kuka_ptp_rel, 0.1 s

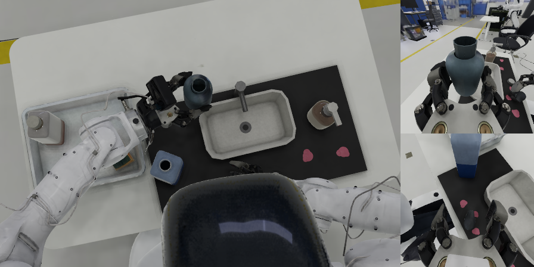R joints -67 -26 10 -120 -60 6 10, 213 -57 104, 33 73 -59, 91 -41 1, 95. L joints 53 -54 -27 -86 55 -23 15, 424 -19 235, 35 -93 -9, -94 -35 -1, 73. Camera 160 20 1348, 15 -2 -99, -16 -99 0

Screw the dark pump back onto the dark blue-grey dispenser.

R: PTP_REL {A1 0.79, A2 1.50, A3 -0.01, A4 -1.11, A5 0.42, A6 -1.03, A7 3.15}
R: GRIP(77.0)
L: GRIP(32.6)
